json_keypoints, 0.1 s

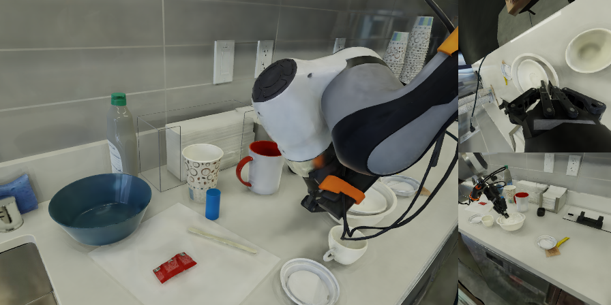R 435 -21 54, -10 -64 -77, 14 75 -64, 13. Camera 221 490 396, 66 -61 -44, -65 -76 6
{"arm": {"points": [447.5, 55.1, 146.0, 433.3, -33.4, 64.7, 437.7, -8.9, 43.7]}}

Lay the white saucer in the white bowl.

{"arm": {"points": [439.7, 33.9, 163.9, 426.8, -40.0, 68.8, 431.6, -11.7, 52.0]}}
